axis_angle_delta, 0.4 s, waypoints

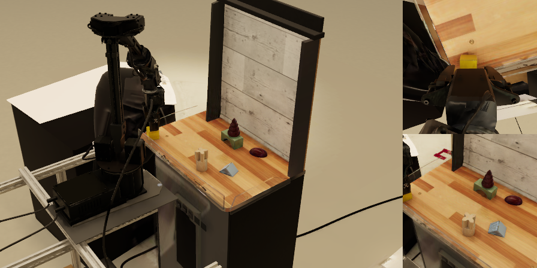R 190 184 52, 0 0 -100, -30 -95 0, 44. Camera -432 -883 775, 51 68 -53, 80 -60 0

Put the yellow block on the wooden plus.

position: 0.1 0.2 -0.2; rotation: -0.29 0.43 -0.86 0.4; gripper: 4.5
